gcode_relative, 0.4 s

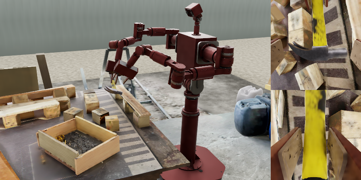R 616 -31 188, 31 40 -86, 95 -4 32, 26. L 601 71 236, 36 -50 -79, -88 10 -46, 74. Base. Camera 1037 1853 830, -28 -90 -34, -96 30 0

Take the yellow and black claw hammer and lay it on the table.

T1 G91 G1 X0.0 Y0.0 Z0.0 A0.0 B0.0 C0.0 S0.6
T2 G91 G1 X13.7 Y-33.9 Z-50.9 A0.1 B0.1 C-0.1 S74.0
M100 (base) 0.1 -0.1 0.1
